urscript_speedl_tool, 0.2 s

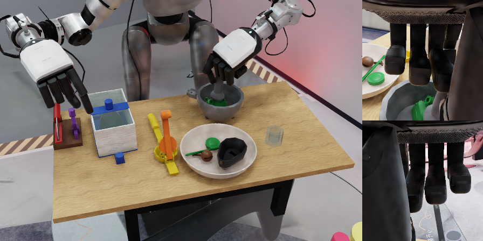R -219 514 707, 41 91 -4, 55 -29 -78, 46, tips 6 82 206, -10 179 199, -14 78 131, -32 79 122, -51 87 115. L 110 591 940, -26 83 50, 89 0 46, 23, tips -56 -96 195, -70 -165 185, -50 -79 119, -66 -78 108, -83 -83 96. Camera 874, 0 62 79, 100 0 0

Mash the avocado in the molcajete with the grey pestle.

speedl(in_tool([0.000, 0.000, 0.000, 0.00, 0.00, 0.00]), a=5) # right
rq_move(125) # right
set_thumb([0.000, 0.000, 0.000]) # right
set_index([0.000, 0.000, 0.000]) # right
set_middle([0.000, 0.000, 0.000]) # right
set_ring([0.000, 0.000, 0.000]) # right
set_little([0.000, 0.000, 0.000]) # right
speedl(in_tool([-0.012, 0.006, 0.021, -0.04, 0.00, -0.01]), a=5) # left
rq_move(255) # left
set_thumb([0.000, 0.000, 0.000]) # left
set_index([0.000, 0.000, 0.000]) # left
set_middle([0.000, 0.000, 0.000]) # left
set_ring([0.000, 0.000, 0.000]) # left
set_little([0.000, 0.000, 0.000]) # left
